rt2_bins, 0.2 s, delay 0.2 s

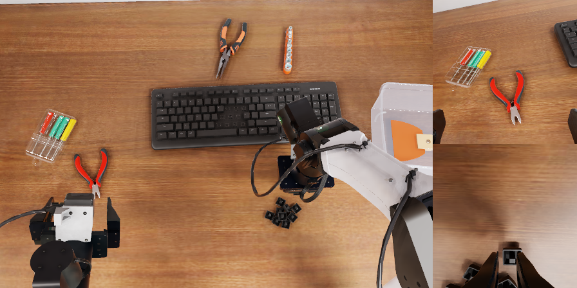R 270 -148 32, 2 1 -100, 0 -100 -1, 15. L 214 263 134, 90 9 -43, 1 -98 -18, 94. Camera 27 35 897, 36 -2 -93, -3 -100 1

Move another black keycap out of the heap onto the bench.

0 110 131 128 143 106 129 213 128 128 128 128 128 128 0
